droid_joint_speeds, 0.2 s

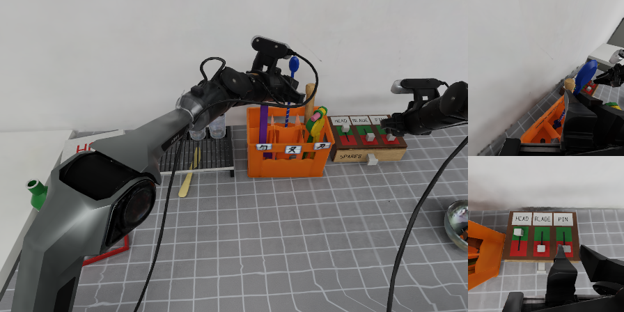R joints -8 119 -84 12 24 -17, 522 -358 100, 57 0 -82, 0 -100 0, 34. L joints -30 136 -117 -53 19 52, 553 -85 217, 62 -67 -41, -72 -69 3, 6. Camera 11 35 589, 66 2 -75, 0 -100 -3

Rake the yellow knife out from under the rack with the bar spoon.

[0.00, 0.00, 0.00, 0.00, 0.00, 0.00, 0.66, 0.03, 0.18, -0.28, 0.32, 0.19, -0.43, 1.00]
